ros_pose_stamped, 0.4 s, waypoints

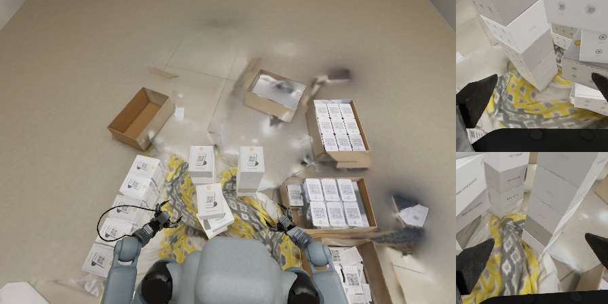R 321 -197 384, 68 55 -50, 71 -67 23, 101. L 302 288 392, 74 -44 -52, -62 -74 -25, 101. Camera 47 19 1499, 48 2 -88, 7 -100 1
right_pose: {position: {x: 0.3208, y: -0.1974, z: 0.3836}, orientation: {x: -0.769, y: -0.395, z: -0.492, w: 0.102}}
right_gripper: {position: 0.1014}
left_pose: {position: {x: 0.3025, y: 0.2878, z: 0.3923}, orientation: {x: 0.796, y: -0.353, z: 0.488, w: 0.058}}
left_gripper: {position: 0.1014}

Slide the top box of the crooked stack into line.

right_pose: {position: {x: 0.3365, y: -0.1040, z: 0.3948}, orientation: {x: -0.641, y: -0.574, z: -0.493, w: 0.127}}
left_pose: {position: {x: 0.3059, y: 0.2609, z: 0.4002}, orientation: {x: 0.713, y: -0.495, z: 0.493, w: 0.056}}
